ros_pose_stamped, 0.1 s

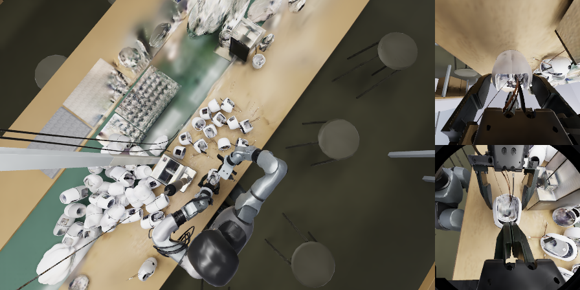R 158 -171 109, 11 71 -70, 99 0 15, 0. L 159 -119 82, 12 -61 -78, 99 0 16, 67. Camera 202 -209 997, 5 -7 -100, -79 -61 0
right_pose: {position: {x: 0.1584, y: -0.1706, z: 0.1085}, orientation: {x: -0.631, y: -0.671, z: -0.321, w: 0.220}}
right_gripper: {position: 0.0000}
left_pose: {position: {x: 0.1586, y: -0.1187, z: 0.0816}, orientation: {x: 0.687, y: 0.648, z: -0.174, w: 0.279}}
left_gripper: {position: 0.0673}

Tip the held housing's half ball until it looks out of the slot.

right_pose: {position: {x: 0.1585, y: -0.1707, z: 0.1084}, orientation: {x: -0.631, y: -0.671, z: -0.321, w: 0.220}}
left_pose: {position: {x: 0.1601, y: -0.1184, z: 0.0814}, orientation: {x: 0.685, y: 0.650, z: -0.171, w: 0.281}}
left_gripper: {position: 0.0266}
